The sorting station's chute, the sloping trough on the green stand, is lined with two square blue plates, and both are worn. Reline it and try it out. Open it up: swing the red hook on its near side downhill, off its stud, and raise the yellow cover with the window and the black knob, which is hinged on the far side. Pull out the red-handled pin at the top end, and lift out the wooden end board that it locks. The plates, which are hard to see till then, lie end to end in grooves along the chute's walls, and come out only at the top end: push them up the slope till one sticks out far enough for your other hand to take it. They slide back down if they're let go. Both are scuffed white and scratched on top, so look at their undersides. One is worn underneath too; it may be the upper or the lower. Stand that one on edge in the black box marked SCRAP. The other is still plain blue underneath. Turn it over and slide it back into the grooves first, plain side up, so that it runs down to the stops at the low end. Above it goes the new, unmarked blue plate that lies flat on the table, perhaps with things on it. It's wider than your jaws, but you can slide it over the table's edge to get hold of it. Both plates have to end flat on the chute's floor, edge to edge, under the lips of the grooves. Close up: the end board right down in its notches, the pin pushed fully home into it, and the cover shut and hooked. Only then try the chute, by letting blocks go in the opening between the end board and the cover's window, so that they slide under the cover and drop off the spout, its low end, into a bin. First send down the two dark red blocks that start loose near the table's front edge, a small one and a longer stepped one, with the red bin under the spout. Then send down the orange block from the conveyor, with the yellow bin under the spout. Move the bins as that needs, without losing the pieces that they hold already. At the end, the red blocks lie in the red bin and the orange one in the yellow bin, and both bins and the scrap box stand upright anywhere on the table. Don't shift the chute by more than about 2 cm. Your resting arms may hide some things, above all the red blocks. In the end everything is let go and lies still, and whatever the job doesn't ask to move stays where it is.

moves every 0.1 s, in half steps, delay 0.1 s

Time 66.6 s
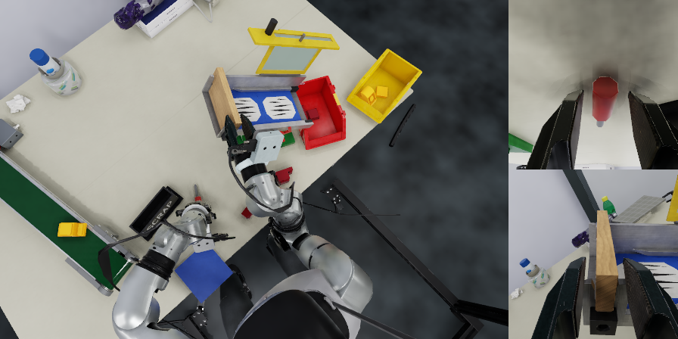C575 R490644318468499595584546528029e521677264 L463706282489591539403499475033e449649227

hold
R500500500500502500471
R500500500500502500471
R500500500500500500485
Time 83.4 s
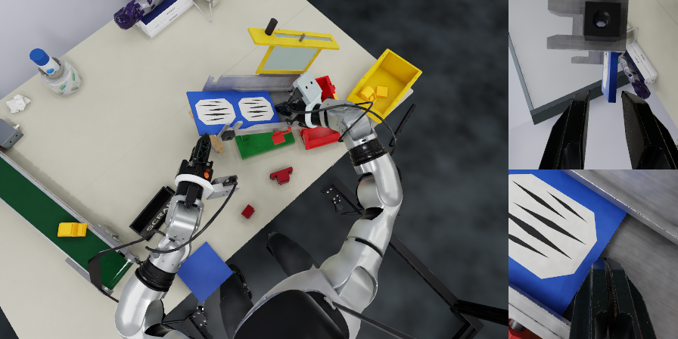C575 R513675338424550541560530574000e560648280 L475652313514523596459590485023e449652227

L498516540
L493510518
L495502503499498502478
L502498501500500500478
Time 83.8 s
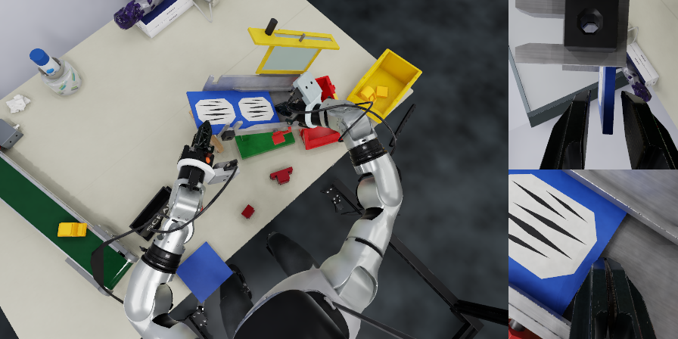C575 R513675338424550541560530574000e560648280 L474654318513523596458590484010e452651231

L502498501500500500490
L502500501500500500495
L502500501500500500495
L502500501500500500495
L476486491
L451472484
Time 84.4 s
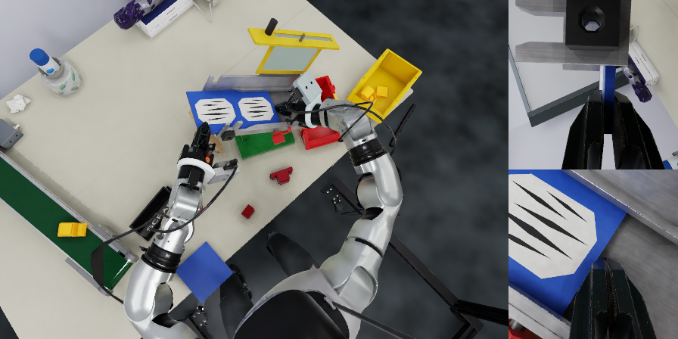C575 R513675338424550541560530574000e560648280 L473653318513523596457589484006e451650230

L454472483
L450470482
L444464480
L453468482
